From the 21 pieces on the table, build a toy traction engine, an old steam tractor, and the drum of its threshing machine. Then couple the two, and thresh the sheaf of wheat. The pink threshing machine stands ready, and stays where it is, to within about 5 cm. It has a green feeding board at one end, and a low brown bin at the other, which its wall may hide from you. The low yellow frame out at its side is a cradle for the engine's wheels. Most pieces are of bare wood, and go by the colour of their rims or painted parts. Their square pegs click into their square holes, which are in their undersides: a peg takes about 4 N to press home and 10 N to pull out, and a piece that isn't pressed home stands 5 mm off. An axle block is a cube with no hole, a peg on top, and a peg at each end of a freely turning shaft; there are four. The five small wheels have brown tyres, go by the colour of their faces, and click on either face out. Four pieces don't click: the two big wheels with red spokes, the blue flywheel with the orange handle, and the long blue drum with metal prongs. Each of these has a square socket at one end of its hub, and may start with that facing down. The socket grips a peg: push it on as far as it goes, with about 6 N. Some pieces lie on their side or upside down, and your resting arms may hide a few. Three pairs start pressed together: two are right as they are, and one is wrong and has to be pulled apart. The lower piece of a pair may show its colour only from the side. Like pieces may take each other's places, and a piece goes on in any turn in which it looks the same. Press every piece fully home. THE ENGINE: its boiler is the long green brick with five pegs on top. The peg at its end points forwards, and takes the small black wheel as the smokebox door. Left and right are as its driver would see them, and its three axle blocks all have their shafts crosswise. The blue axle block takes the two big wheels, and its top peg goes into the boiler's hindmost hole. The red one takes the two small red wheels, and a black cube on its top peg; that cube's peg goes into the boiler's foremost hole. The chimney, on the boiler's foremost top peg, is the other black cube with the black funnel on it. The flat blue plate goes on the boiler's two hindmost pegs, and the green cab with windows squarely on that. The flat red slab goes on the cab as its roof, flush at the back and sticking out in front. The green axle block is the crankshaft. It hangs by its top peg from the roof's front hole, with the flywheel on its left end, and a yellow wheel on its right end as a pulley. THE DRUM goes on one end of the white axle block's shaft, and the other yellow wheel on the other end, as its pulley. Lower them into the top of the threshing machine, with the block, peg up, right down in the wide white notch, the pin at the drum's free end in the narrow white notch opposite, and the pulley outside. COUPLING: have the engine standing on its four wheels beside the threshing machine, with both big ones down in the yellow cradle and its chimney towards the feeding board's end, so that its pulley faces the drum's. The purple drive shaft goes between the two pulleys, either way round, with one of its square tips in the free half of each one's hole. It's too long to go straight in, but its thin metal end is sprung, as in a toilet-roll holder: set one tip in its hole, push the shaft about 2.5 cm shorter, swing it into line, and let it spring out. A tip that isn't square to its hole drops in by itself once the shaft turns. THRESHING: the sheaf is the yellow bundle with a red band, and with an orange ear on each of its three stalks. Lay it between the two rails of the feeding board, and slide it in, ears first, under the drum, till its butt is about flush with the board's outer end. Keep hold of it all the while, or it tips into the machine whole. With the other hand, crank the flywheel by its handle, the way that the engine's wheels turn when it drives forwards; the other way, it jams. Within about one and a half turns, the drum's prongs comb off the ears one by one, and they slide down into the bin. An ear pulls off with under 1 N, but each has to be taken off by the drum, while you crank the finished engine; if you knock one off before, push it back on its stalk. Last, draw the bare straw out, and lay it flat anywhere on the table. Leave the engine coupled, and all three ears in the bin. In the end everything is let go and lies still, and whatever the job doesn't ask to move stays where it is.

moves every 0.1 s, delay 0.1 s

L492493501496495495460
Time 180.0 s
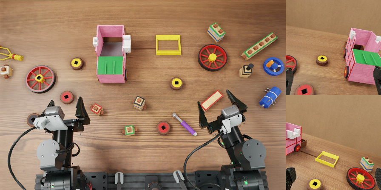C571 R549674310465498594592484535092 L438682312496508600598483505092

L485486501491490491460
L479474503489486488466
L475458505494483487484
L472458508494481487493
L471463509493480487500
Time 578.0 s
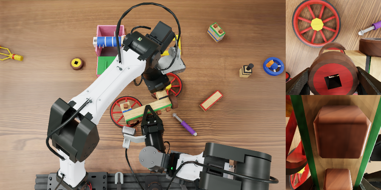C571 R501695307482515597500401515031 L511690324528596501537490408051

L499504499
L500503499
L500503499
L499503499
L499503499
L500503499
L500502499
L500502499
hold
L500502499
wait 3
R501494502502502502490 L498511497498500502490
R502488503503504503490 L497521494496500504490
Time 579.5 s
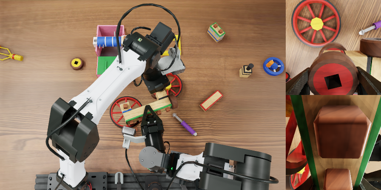C571 R501695307482515597500401515031 L510691324527596501537490408051

R503484504504505503490 L495526492495499506490
R504479505505507504490 L492530491495497507490
R504479505505507503490 L491527491493500508490
R504479504505507503490 L491527490491504511490
R503479504505507503490 L493526493493504510490
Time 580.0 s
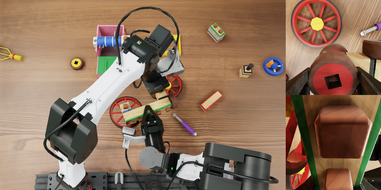C571 R501695307481514597500401515031 L510693324528596501538490408051

R504480505504507503490 L495526495496504508490
R505480505504507503490 L494526495494499507490
R504479505505507504490 L492526495492495506490
R504480505504507503490 L493526494493497507490
R504481505504507503490 L494527494494500508490
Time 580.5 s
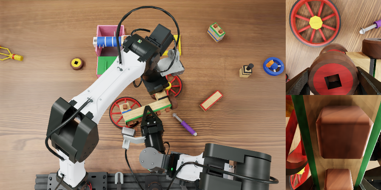C571 R501695307482514597500401514031 L510693324528596500537490408051

R502487504503505503490 L495523496495500507490
R501492503501503503490 L495520497496500506490
R500496502500502503490 L496518498497500506490
R499500501500501503490 L496518499497500505490
R499501501499500503490 L496517500497500505490
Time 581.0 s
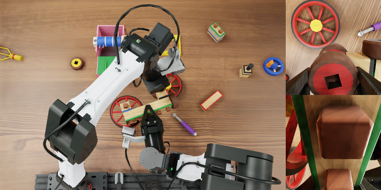C571 R501693307483513598498401513031 L511691324530595501537490408051

R499504501 L497515501498500505490
R498506500498499502490 L497513502499499504490
R498509500498498502490 L498510503499499503490
R498510500497498502490 L497508502499499503490
R498510500497498501490 L497509502499499503490
R498510500497498502490 L497509502499499503490
R498510500497498502490 L497509501499499503490
R498510500497498502490 L498509501499500503490
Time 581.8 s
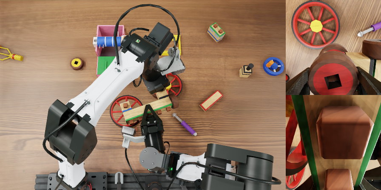C571 R501693307484512598498401512031 L511691324530595502537490408051

R498510500497498502490 L498509501499500503490
R498510499498498502490 L497509501499499503490
R498509499498498501490 L497509501499499503490
R498510499498498500490 L497509501499499503490
R499509499498498500490 L498508501499499503490
R499508499 L498507501
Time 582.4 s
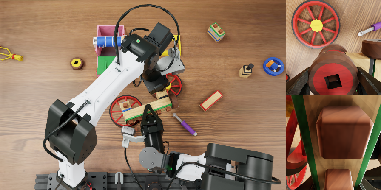C571 R501693307483513598501401513031 L511691324530596502537490408051

R499507499 L498505501
R500505499 L499503500
R500504499
R501503499
R501502499
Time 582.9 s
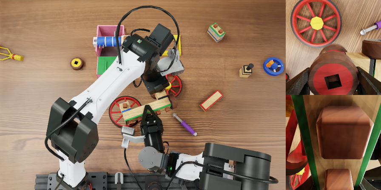C571 R501695307482514597502401515031 L510693324528596501537490408051

R501502499
R501502499
R501502499
R501502499
R501502499
R501502499
R501501499
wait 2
L500499500500501500523
L500499500500501500523
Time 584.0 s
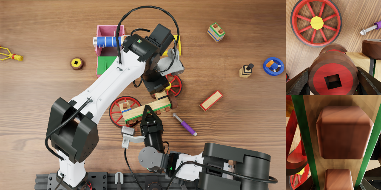C571 R501695307482514597501401514031 L510693324527596501538490408052

L500499501500500500519
L501496501
L501496501
L501496501
L500489501
L498482502
L498473504
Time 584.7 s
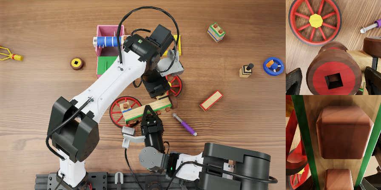C571 R501695307483514597501401514031 L509694323525597499538489408073

L501466509504500497500
R511481503500504505490 L505454513507498496500
R522461507500509509490 L508446516509495496500
R530451504502511515490 L511454518511491496479
R533453502503511518490 L513467519511487496479
